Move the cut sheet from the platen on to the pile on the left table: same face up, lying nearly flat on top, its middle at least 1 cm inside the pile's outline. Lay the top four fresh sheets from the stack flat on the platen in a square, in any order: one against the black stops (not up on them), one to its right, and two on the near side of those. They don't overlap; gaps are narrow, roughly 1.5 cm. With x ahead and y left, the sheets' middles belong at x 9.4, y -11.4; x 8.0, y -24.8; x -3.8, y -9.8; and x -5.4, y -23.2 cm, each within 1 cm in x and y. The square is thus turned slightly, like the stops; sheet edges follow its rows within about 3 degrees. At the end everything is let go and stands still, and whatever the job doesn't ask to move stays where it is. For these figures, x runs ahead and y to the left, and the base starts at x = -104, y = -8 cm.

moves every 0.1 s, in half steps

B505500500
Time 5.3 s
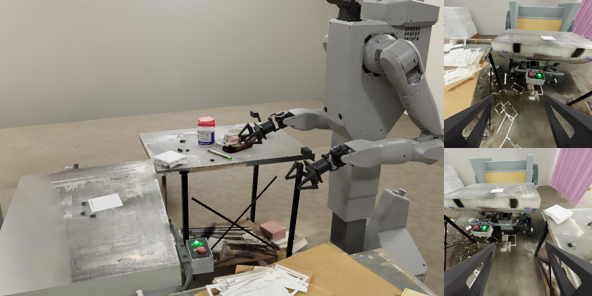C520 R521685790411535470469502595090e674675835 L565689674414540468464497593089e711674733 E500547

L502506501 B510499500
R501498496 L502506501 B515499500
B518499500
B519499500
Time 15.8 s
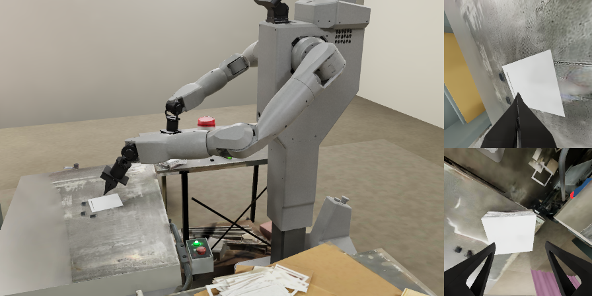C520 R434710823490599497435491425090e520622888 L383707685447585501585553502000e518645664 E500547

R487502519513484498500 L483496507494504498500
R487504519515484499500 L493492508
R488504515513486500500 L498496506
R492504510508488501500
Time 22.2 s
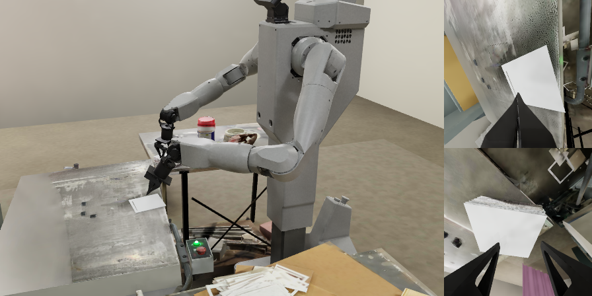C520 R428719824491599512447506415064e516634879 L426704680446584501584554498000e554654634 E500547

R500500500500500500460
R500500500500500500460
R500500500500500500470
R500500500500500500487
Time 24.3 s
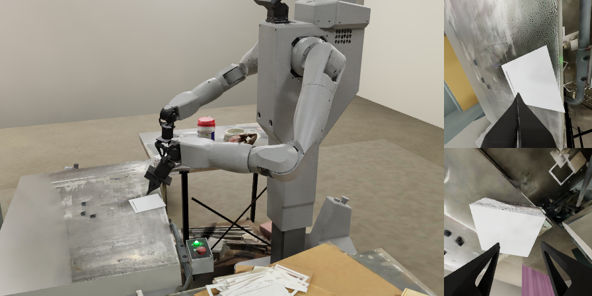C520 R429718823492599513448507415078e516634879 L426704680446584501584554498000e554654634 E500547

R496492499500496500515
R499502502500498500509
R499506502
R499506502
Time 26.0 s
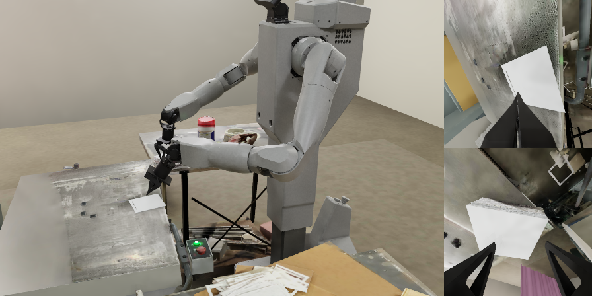C520 R429719824491599512449506414082e517633880 L426704680446584501584554498000e554654634 E500547

R500500500500500500460
R500500500500500500460
R500500500500500500460
R500500500500500500470
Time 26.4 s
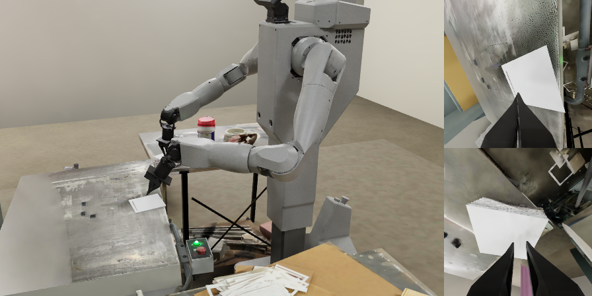C520 R429719824491599512449506414014e517633880 L426704680446584501584554498000e554654634 E500547

R500500500500500500487
hold
hold
hold
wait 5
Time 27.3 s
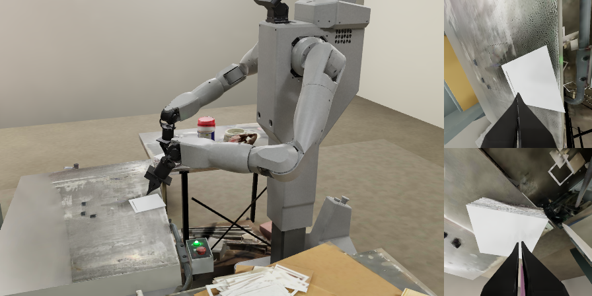C520 R429719824491599512449506414005e517633880 L426704680446584501584554498000e554654634 E500547

R498494499500500500516
R498486499500500500516
R498482495500500500531
R498482495500500500524
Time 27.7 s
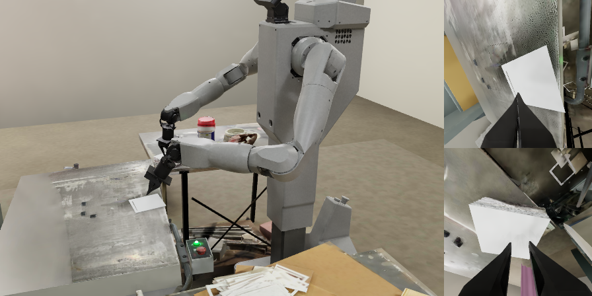C520 R429719824492599513449507414037e517633880 L426704680446584501584554498000e554654634 E500547

R496482492500500500535
R494484494500500500525
R492490493497500501532
R494494492497500501521
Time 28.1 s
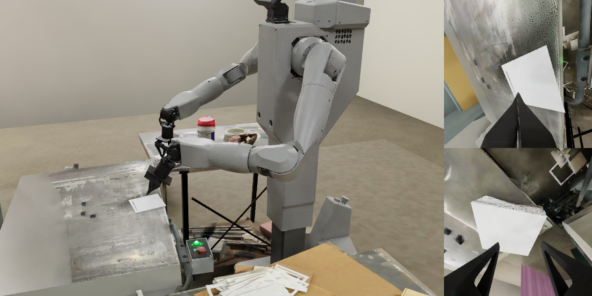C520 R429717824492599513449507414080e516633880 L426704680446584501584554498000e554654634 E500547

R499504496500500500515
R503510499500500500506
R501506498
R502506501
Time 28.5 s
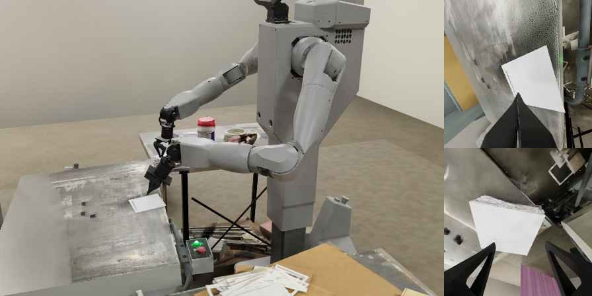C520 R428717823491599512449506414090e516633880 L426704680446584501584554498000e554654634 E500547

R503510503
R503514503
R507516505
R508512501
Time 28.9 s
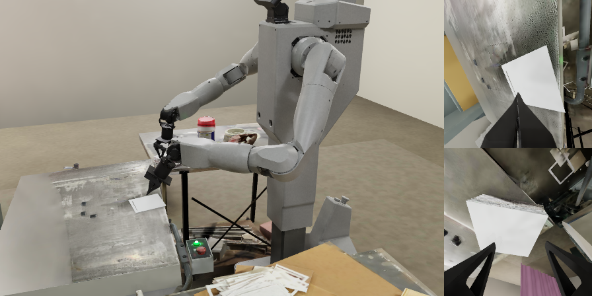C520 R428719824491599512449506414090e516633880 L426704680446584501584554498000e554654634 E500547

R507506498
hold
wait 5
R499500504500510500500
R498498506500520500500
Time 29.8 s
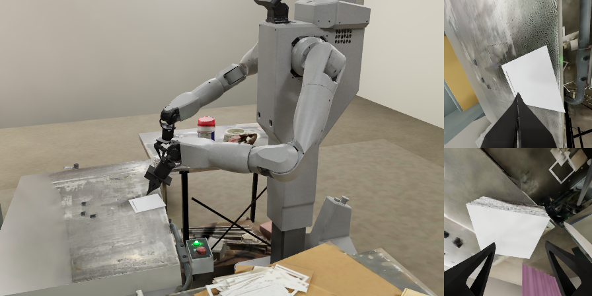C520 R429719825491599513446506416090e517634879 L426704680446584501584554498000e554654634 E500547

R502500507498530499500
R499498508498536499500
R499498510500538500500
R500500506500538500500
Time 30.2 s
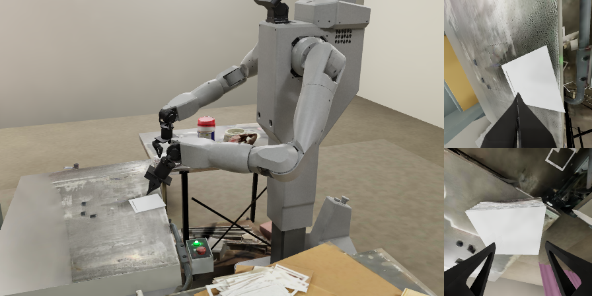C520 R428719826494599515429506430090e517636878 L426704680446584501584554498000e554654634 E500547

R501500504498536499500
R502500507498536499500
R501498509499538497500
R501500509499538497500
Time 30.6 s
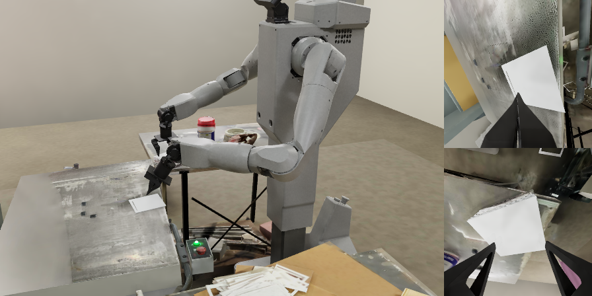C520 R428718828499599516411506455090e518639876 L426704680446584501584554498000e554654634 E500547

R497500508500536500500
R497498508500536500500
R500498506498538499500
R500498506498538499500
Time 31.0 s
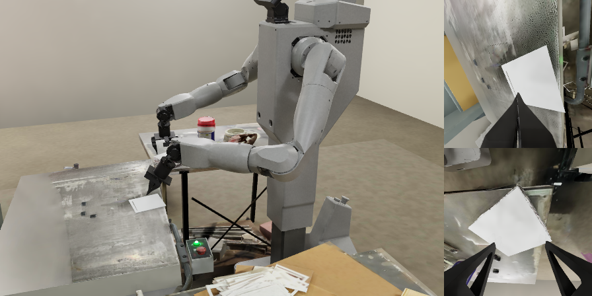C520 R427717830502599516402505480090e518641874 L426704680446584501584554498000e554654634 E500547

R501500509498538499500e493494502
R502500507498536499500e492490504
R495494513500536500500
R491488514502538501500
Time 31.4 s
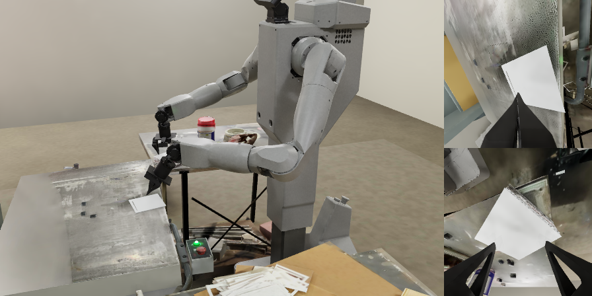C520 R429718832507599514400506507090e518642874 L426704680446584501584554498000e554654634 E500547

R490490509499538502500
R494494506500536500500
R499500502498536499500
R497498501498538499500
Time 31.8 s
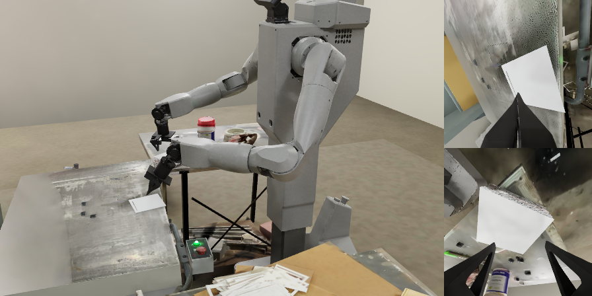C520 R427717834510599512406505533090e518643873 L426704680446584501584554498000e554654634 E500547

R500500500498534499500
R499500502498530499500
R502508501498518499500
R506514502498508499500
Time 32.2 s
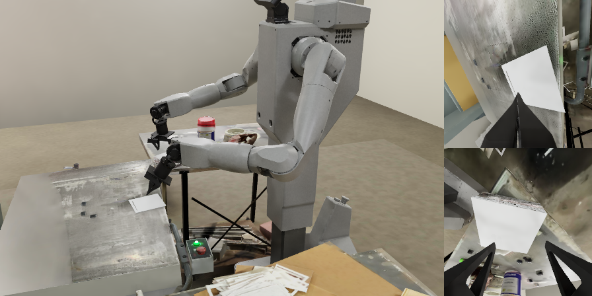C520 R427716834511599510413505548090e518644872 L426704680446584501584554498000e554654634 E500547

R506512502
R507514498
R503512497
R503514497
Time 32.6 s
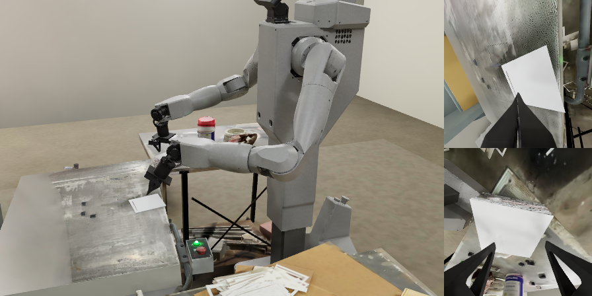C520 R428719834512599509413506549090e520646871 L426704680446584501584554498000e554654634 E500547

R506514496
R503510497
Re503510492
hold
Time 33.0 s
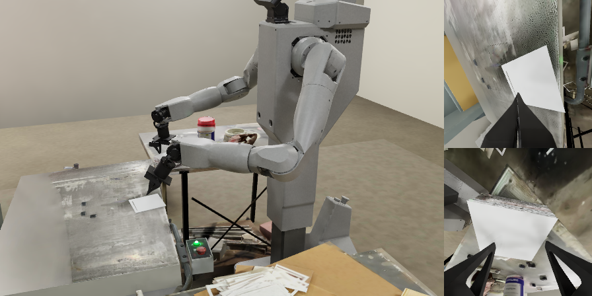C520 R428721833511599509413506549090e520648870 L426704680446584501584554498000e554654634 E500547

hold
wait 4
R502502501
hold
hold
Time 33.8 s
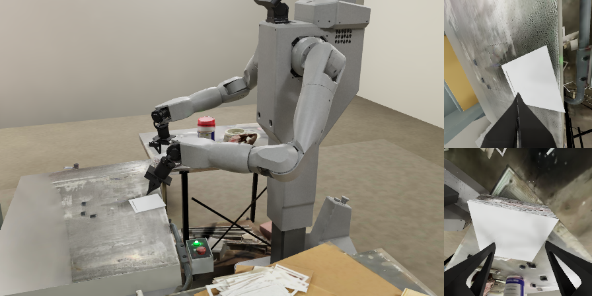C520 R429721833512599509413506549090e521648869 L426704680446584501584554498000e554654634 E500547

hold
R498500499500500500460
R500502500500500500460
R500500500500500500460
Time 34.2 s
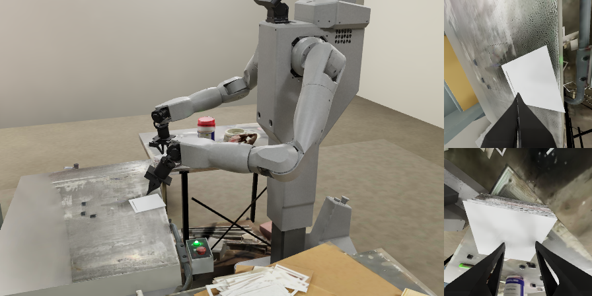C520 R429721833512599509413506550054e521648869 L426704680446584501584554498000e554654634 E500547

R501500498500500500460
R499500497500500500469
R499500497500500500486
hold
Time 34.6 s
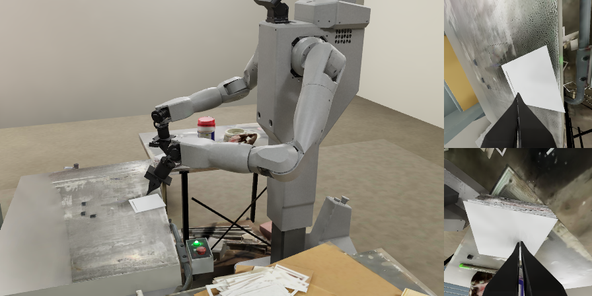C520 R429721833512599509413506550003e521648869 L426704680446584501584554498000e554654634 E500547

R500500500500502500505
hold
hold
hold
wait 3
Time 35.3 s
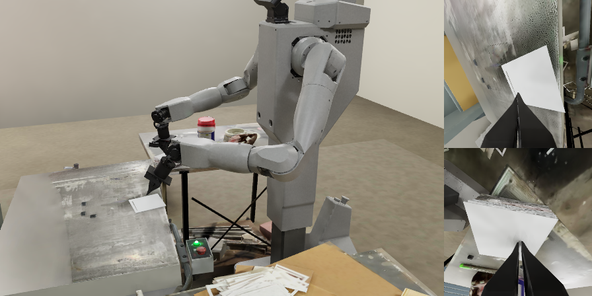C520 R429721833512599509414506550004e521648869 L426704680446584501584554498000e554654634 E500547

R499496502500500500511
R499490502500500500511
R497484503500500500526
R494480504502498501521
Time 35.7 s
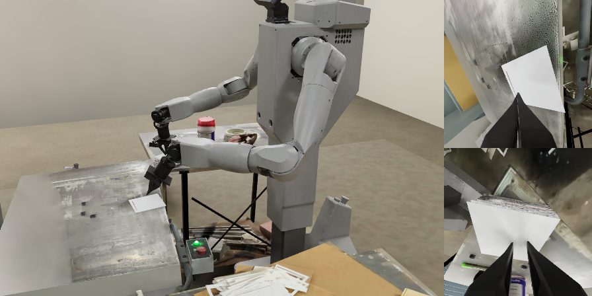C520 R429721833513599508414508550029e521648869 L426704680446584501584554498000e554654634 E500547

R494482506502500501531
R494484506501500503522
R492490504499500502531
R497494503500498500522
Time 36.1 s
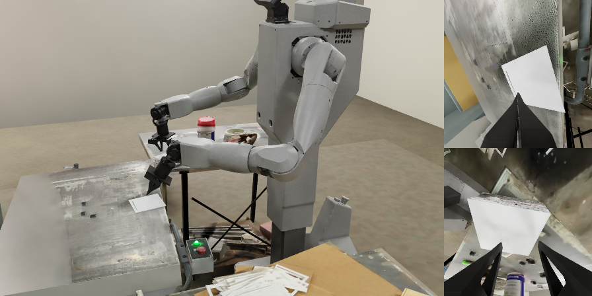C520 R428718834512599508414507551069e520648870 L426704680446584501584554498000e554654634 E500547

R496496505502498501524
R499500504502498501515
R500506500500500500509
R501510498
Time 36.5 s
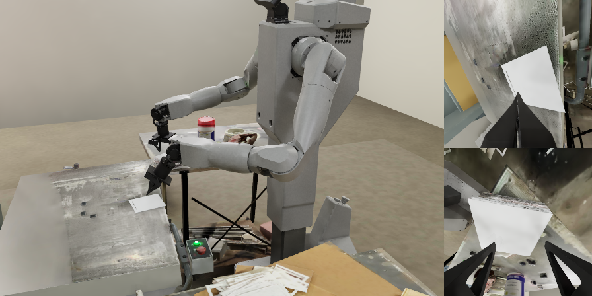C520 R428718834513599508414507551089e520648870 L426704680446584501584554498000e554654634 E500547

R501508498
R503510499
R503512497
R504514495
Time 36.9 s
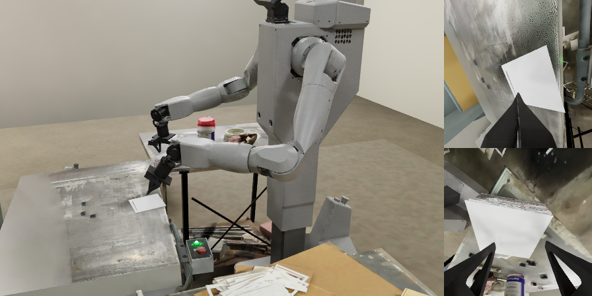C520 R428720834512599508414506551090e520649869 L426704680446584501584554498000e554654634 E500547

R503512497
R503508499
R502504501
hold
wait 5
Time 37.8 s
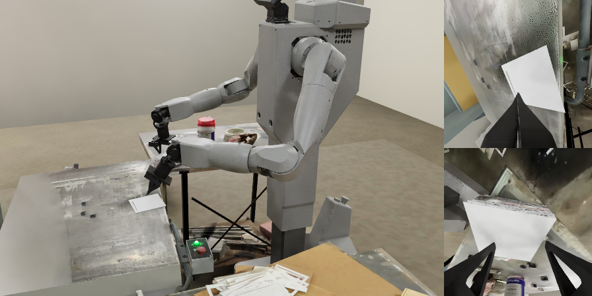C520 R428721833512599508414506551090e521649868 L426704680446584501584554498000e554654634 E500547

R500500500500500500460
R500500500500500500460
R500500500500500500460
R500500500500500500460
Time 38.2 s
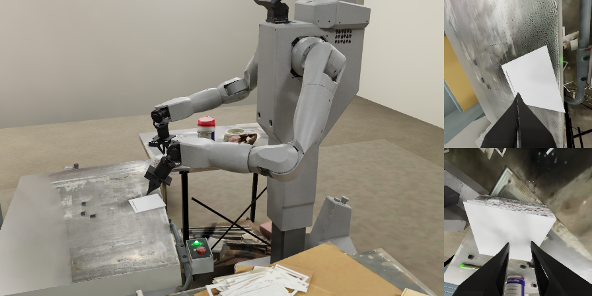C520 R428721833512599508414506551030e521649868 L426704680446584501584554498000e554654634 E500547

R500500500500500500469
R500500500500500500486
hold
R500500500500500500505
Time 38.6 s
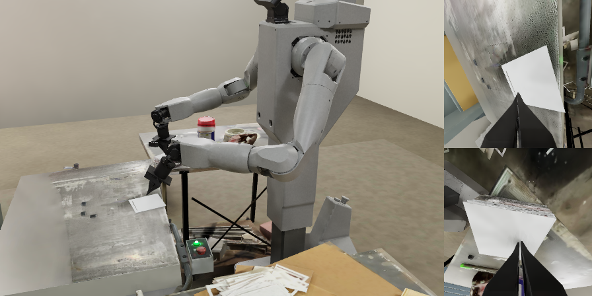C520 R428721833512599508414506551003e521649868 L426704680446584501584554498000e554654634 E500547

hold
hold
hold
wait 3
R500500500500500500540
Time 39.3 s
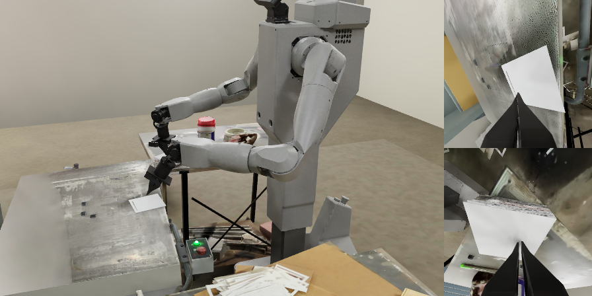C520 R428721833512599508414506551004e521649868 L426704680446584501584554498000e554654634 E500547

R500500500500500500540
R500500500500500500540
R500500500500500500540
R500500500500500500540
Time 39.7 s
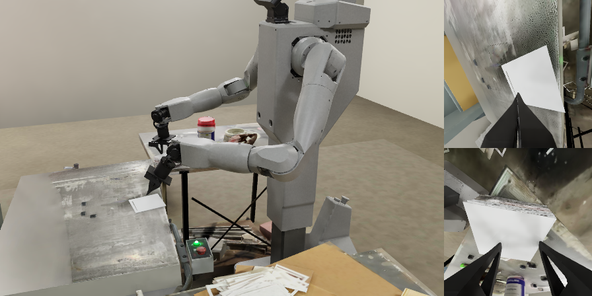C520 R428721833512599508414506551075e521649868 L426704680446584501584554498000e554654634 E500547

R500500500500500500523
R500500500500500500508
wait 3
R500502500
R500504500
R500504500
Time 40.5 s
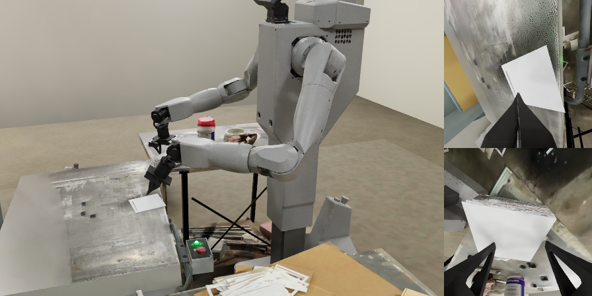C520 R428721834512599509414506551090e521649868 L426704680446584501584554498000e554654634 E500547

hold
hold
hold
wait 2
R500500500500500500460
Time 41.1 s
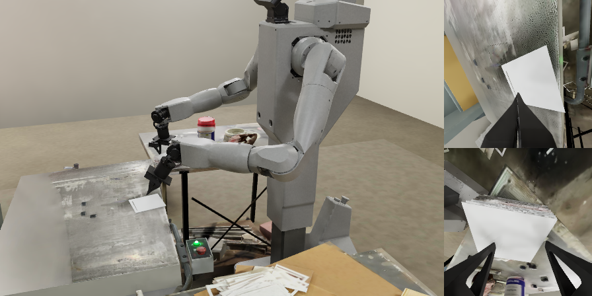C520 R428722833512599509414506551082e521650868 L426704680446584501584554498000e554654634 E500547

R500500500500500500460
R500500500500500500460
R500500500500500500460
R500500500500500500469
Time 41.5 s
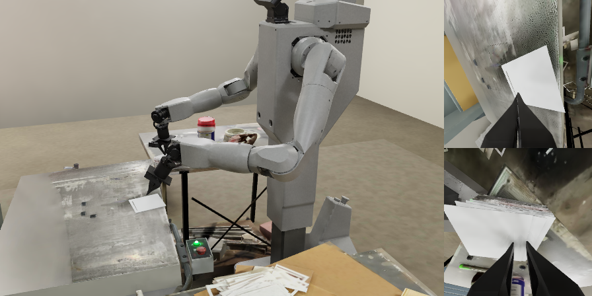C520 R428722834512599509414506551021e521650868 L426704680446584501584554498000e554654634 E500547

R500500500500500500486
hold
hold
hold
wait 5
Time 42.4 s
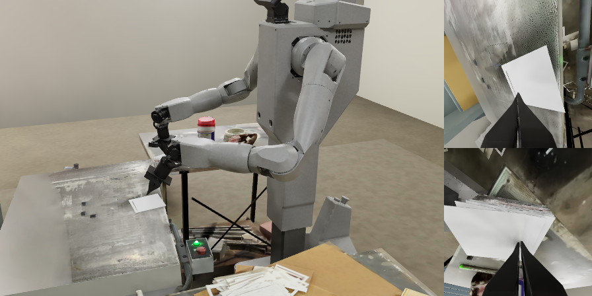C520 R428722834512599509414506551003e521650868 L426704680446584501584554498000e554655634 E500547

R497486501500500500523 L487516500502500507500
R497474503500500500523 L475532499501500515500
R503472497505500510512 L477546500500500517500
R510474491508500518500 L481548506501500515500
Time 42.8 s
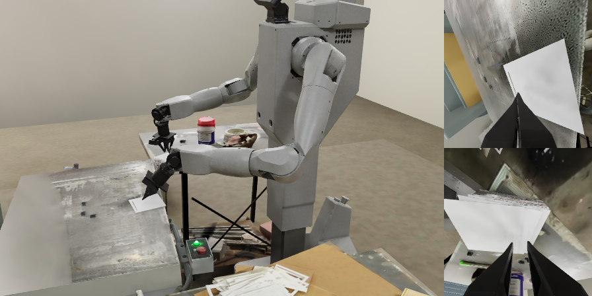C520 R428718835511599511414504550025e522650869 L422708679438579500579562499000e555657636 E500547

R529492472509502522500 L489540507501500509500
R552514455507500517500 L497534508
R554516456510502525500e608588418 L499530504
R551508459512502532500e617586406 L501536503
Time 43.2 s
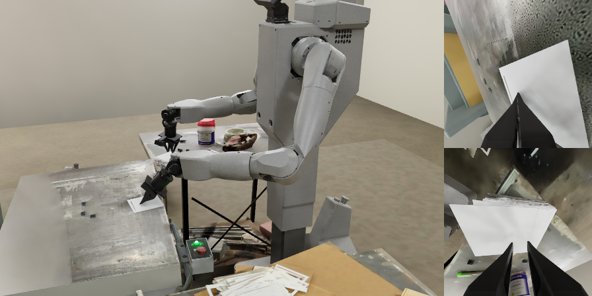C520 R433717831495598519415486550025e537663859 L419713679434575501575566500000e556659639 E500547

R550502461514504537500e626580397 L526540505
R556500456517504540500e638572388 L546544508500500494500
R566502452519504543500e650566378 L563540514501502492500
R571502451520504545500e659556370 L574536518502502488500
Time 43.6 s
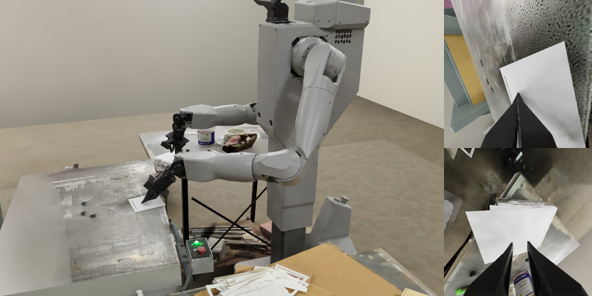C520 R439717825475593528420464548025e555674844 L422713681430572501572570500000e559661639 E500547

R573498450521504548500e666544362 L576534514500502487500
R575496451524506551500e672532353 L571534515500502487500
R577494451524506551500e675518344 L552506508500500487500
R582492449525506554500e679506333 L535480504500500487500
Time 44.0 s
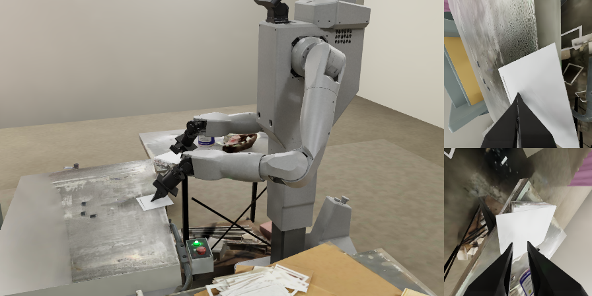C520 R445718820459584536429446545025e571679830 L430713683432574501574568499000e564661637 E500547

R582492449525506554500e678492324 L528464504501500496514
R585490448527506556500e675478314 L520448503502498507506
R576492455524506551500e655470324 L538464507503492516507
R567492460523506549500e632466339 L552486515506488525500
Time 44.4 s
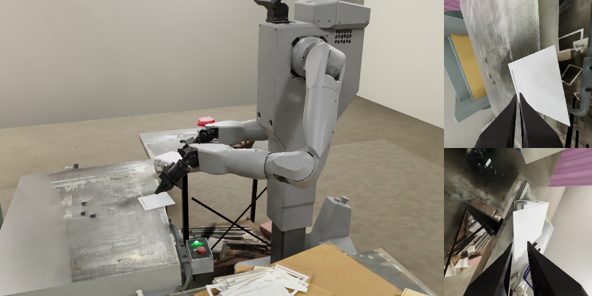C520 R452717815442568545444426538025e590678811 L435703684428569500569572504006e571660634 E500547

R544504478520506539500e592474369 L575512523508488526509e602536518
R521516495515506529500e554482403 L586522527506488524507e609538527
R511518498507504515500e525490437 L579510522506488525511e604534531
R513520500 L570504517506488525508e595526530
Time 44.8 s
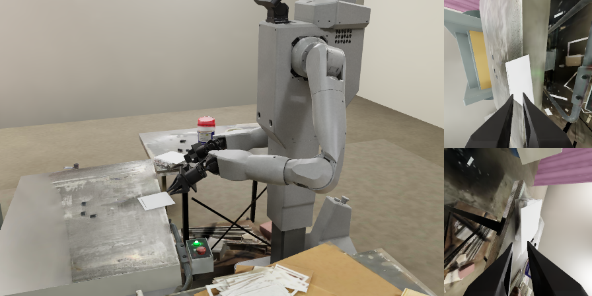C520 R456720812434555551456416533025e599676795 L448705688417556496555583512018e587666637 E500547

R501500504 L562502518505490521500e583522530
R495490509 L542510513503494510500
R495494507 L530510511504496508505
R496494505 L517496506503494514505
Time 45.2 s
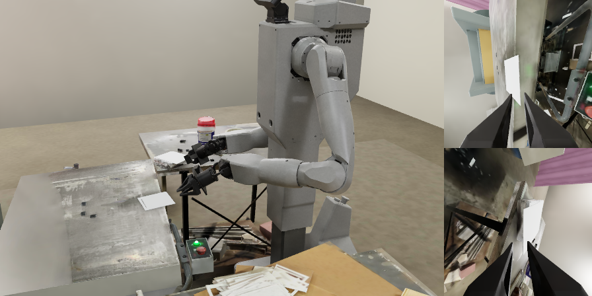C520 R456720812434555551456417533025e599676795 L456706689412547493546587516023e599669642 E500547

R498494506 L514496503502494513500
R499496502 L507510509e523516532
L498514510501500503500e512516532
L489508507
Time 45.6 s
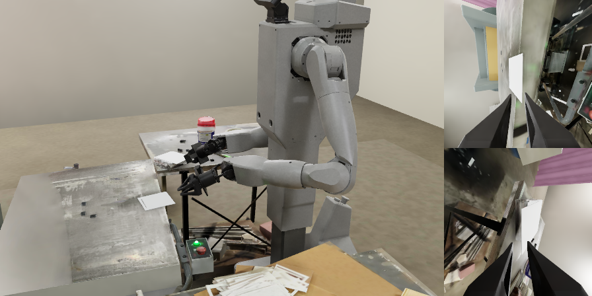C520 R456719813433555551456416533025e599676795 L457706690410543491541589518024e602671646 E500547

L490512505499502502500
L487508500499500504500
L487504500e500510519
L492500504e500508517
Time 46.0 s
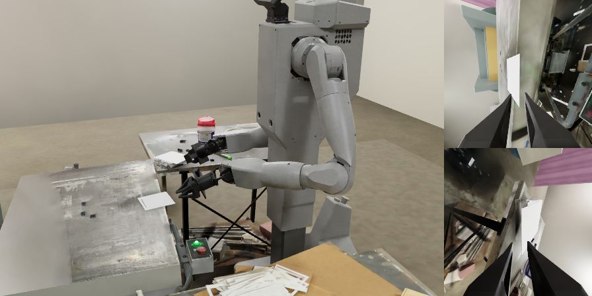C520 R456719813433555551456416533025e599676795 L454708689409541490539590518024e602672648 E500547

L496496505
L502502507
L501502503
hold
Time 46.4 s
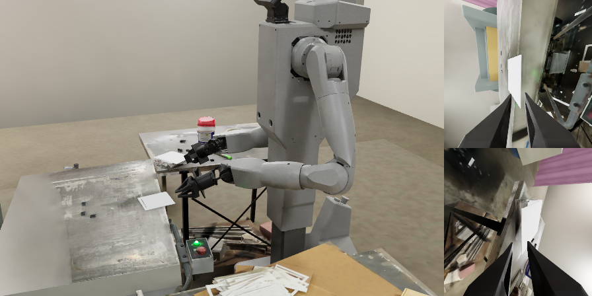C520 R456719813433555551456416533025e599676795 L454708689409541491539590518024e601673649 E500547

hold
R492510510504500506500 L492506504495502509500
R483518517509500512500 L485512505492502516500
R484526520507500509500 L480522508491500520500
R483526513506500506500 L480524514490500522500
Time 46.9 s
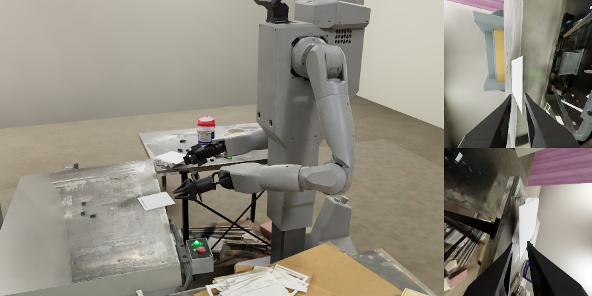C520 R453721817429546554463411527025e598676795 L451709690405529489527595512024e601675652 E500547

R478512513 L476518513495500515500
R474506514 L474514508498500506500
R481502510 L468504499
R488500504e488504515 L461494497
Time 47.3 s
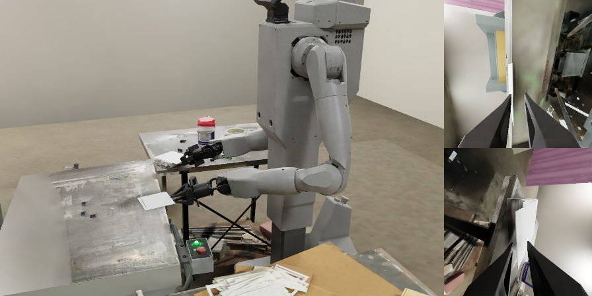C520 R450722819429545554464410527025e595677795 L447714692404526489525596510024e598677657 E500547

R493500502498500499492e493502512 L467486497501500504493
R496500505498500499492 L478486496501500504493
R495482502 L489478496499500502495
R495466502 L491472497
